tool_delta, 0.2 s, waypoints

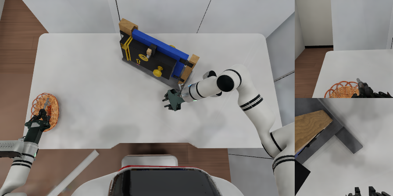R 90 771 182, -46 89 0, 30 15 -94, 20. L -425 756 131, -1 40 92, 100 -2 2, 8. Camera 872, 1 97 25, 100 -1 0

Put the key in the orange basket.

R500500500500500500501 L485476497504498500492
